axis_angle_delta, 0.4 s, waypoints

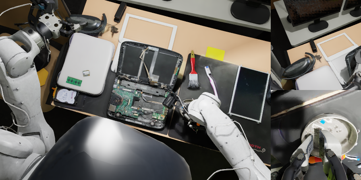R 353 -189 19, 1 5 -100, 98 -18 0, 10. L 458 338 356, 93 -27 -25, -28 -96 1, 120. Camera 190 -8 1045, 16 7 -99, 41 -91 0

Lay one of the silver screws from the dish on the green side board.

right position: -0.1 0.1 -0.4; rotation: 0.02 0.29 0.96 0.2; gripper: 0.9
